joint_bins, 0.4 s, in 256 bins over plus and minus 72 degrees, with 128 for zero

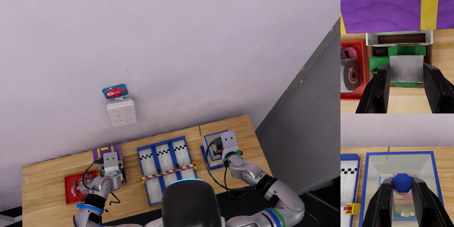R joints -29 -65 42 -14 82 23 -31, 334 -164 147, 75 15 -65, 21 -98 1, 20. L joints -20 49 -23 0 -84 48 44, 266 252 73, 44 18 -88, 14 -98 -13, 34. Camera -32 31 1159, 44 -1 -90, -5 -100 -1

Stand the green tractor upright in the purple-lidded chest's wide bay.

128 128 128 128 128 128 128 0 128 127 127 129 130 127 127 0
